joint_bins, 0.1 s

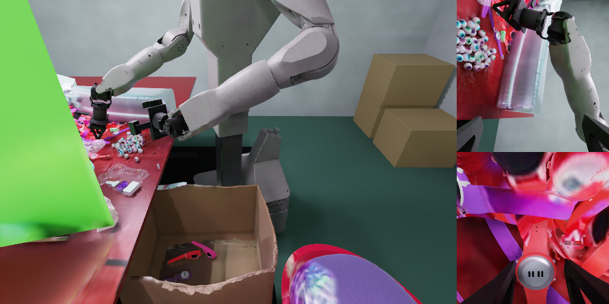R joints -24 -5 37 52 -61 -41 -41, 632 -52 30, 31 -3 -95, -9 -100 0, 45. L joints -21 51 -17 -96 101 39 30, 383 234 219, 41 -89 -21, 4 -21 98, 89. Torso joints -116. Base. Camera 359 1115 633, -25 -79 -56, -95 31 0

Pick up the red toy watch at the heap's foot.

128 128 128 128 128 128 128 126 128 128 128 128 128 128 128 253 128 128 128 128
